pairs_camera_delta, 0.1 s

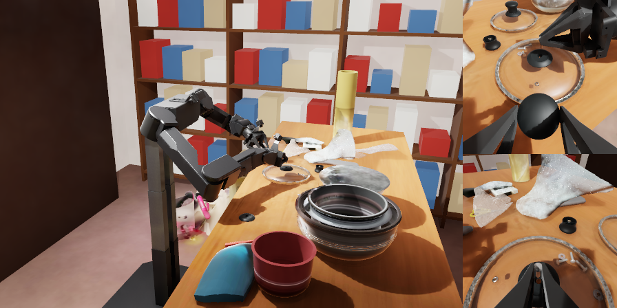R 243 23 1905, 71 9 70, 66 26 -70, 8. L 155 -22 2011, 57 69 -44, -75 23 -62, 46. Base. Camera 758, 0 -94 -34

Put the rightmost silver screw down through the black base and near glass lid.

R: position x=+0 y=+0 z=+0 rotation rx=-0.1 ry=-0.1 rz=-0.1 grip=-7 | L: position x=+0 y=+0 z=+0 rotation rx=+0.0 ry=+0.1 rz=+0.1 grip=-7 | base forward=+0 left=+0 turn_left=+0.0
